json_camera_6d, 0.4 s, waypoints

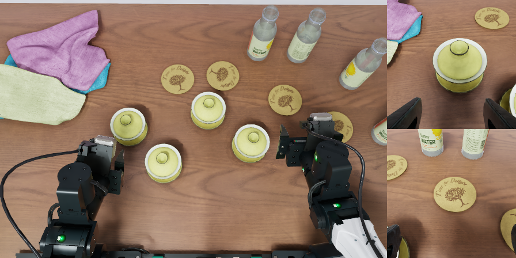R 256 1 838, -2 -67 75, 100 -3 0, 91. L -192 54 809, 12 -60 79, 98 19 0, 53. Camera 913, 2 -34 -94
{"right": {"position": [0.256, 0.001, 0.838], "rotation": [-0.018, -0.746, -0.666, 1.000, -0.029, 0.005], "gripper": 0.091}, "left": {"position": [-0.192, 0.054, 0.809], "rotation": [0.151, -0.777, -0.611, 0.981, 0.192, -0.001], "gripper": 0.053}}

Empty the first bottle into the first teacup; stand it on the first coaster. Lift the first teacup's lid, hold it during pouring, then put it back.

{"right": {"position": [0.238, -0.063, 0.847], "rotation": [0.002, -0.688, -0.726, 1.000, -0.016, 0.018], "gripper": 0.091}, "left": {"position": [-0.184, 0.025, 0.804], "rotation": [0.135, -0.814, -0.565, 0.985, 0.174, -0.015], "gripper": 0.052}}
